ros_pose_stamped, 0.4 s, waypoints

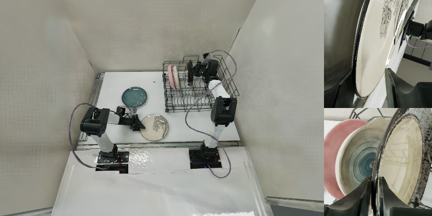R 563 -248 242, 84 47 -26, 34 -84 -42, 9. L 198 115 29, 3 -92 -40, 5 -40 92, 34. Camera -182 2 952, 51 -3 -86, -3 -100 2
right_pose: {position: {x: 0.5627, y: -0.2484, z: 0.2422}, orientation: {x: -0.794, y: -0.025, z: -0.540, w: 0.279}}
right_gripper: {position: 0.0086}
left_pose: {position: {x: 0.1982, y: 0.1154, z: 0.0294}, orientation: {x: 0.836, y: 0.031, z: -0.001, w: 0.548}}
left_gripper: {position: 0.0340}

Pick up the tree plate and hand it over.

right_pose: {position: {x: 0.5618, y: -0.2459, z: 0.2328}, orientation: {x: -0.800, y: -0.029, z: -0.536, w: 0.270}}
right_gripper: {position: 0.0000}
left_pose: {position: {x: 0.2002, y: 0.1162, z: 0.0239}, orientation: {x: 0.842, y: 0.039, z: 0.005, w: 0.538}}
